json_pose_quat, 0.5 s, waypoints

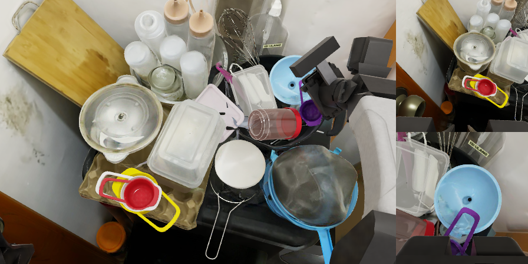R 594 -155 157, 60 31 -74, 72 -61 33, 2. L 116 231 329, 78 20 -60, 25 -97 0, 18. Camera 125 -6 729, 48 15 -86, 28 -96 -1
{"right": {"position": [0.594, -0.155, 0.157], "rotation": [0.007, 0.821, 0.444, 0.360], "gripper": 0.002}, "left": {"position": [0.116, 0.231, 0.329], "rotation": [0.057, -0.886, -0.115, -0.446], "gripper": 0.018}}

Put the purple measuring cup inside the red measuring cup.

{"right": {"position": [0.516, -0.099, 0.220], "rotation": [-0.045, 0.894, 0.292, 0.338], "gripper": 0.000}}
